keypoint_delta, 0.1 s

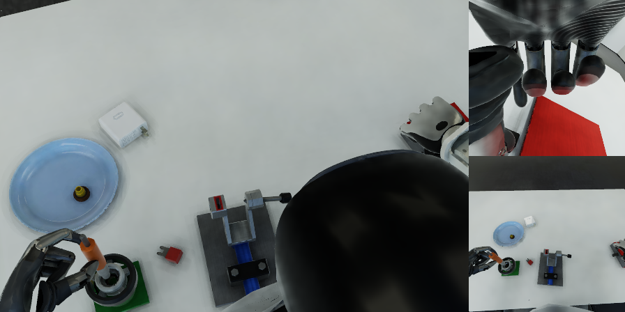R 303 657 398, 23 97 10, 43 -1 -90, 28, tips -6 -70 136, -6 -112 134, 5 -76 88, 19 -80 85, 30 -85 75. L -170 551 186, 89 22 40, -41 0 91, 16, tips -1 81 133, -3 110 133, 7 79 84, 22 81 85, 36 82 77. Camera 714, 0 86 50, 100 0 0

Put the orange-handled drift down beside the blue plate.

R500500500502500496499500504t500501500i500499500l500500500 L474467511496542476482543505t500500500i500500500r500500500
